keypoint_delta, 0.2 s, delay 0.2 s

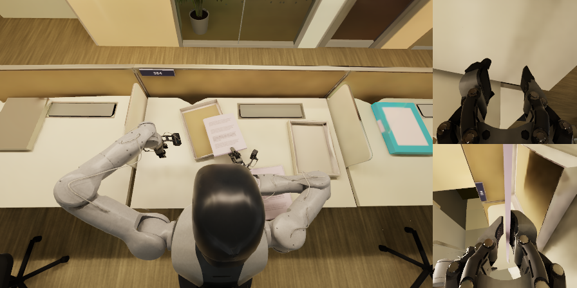R 105 979 355, -35 17 92, 4 99 -17, 6. L -289 927 310, 0 100 0, 31 0 -95, 40. Camera 1106, 1 93 37, 100 -1 0

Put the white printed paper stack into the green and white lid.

R406508533489500495488488498 L500500500502500496499500505
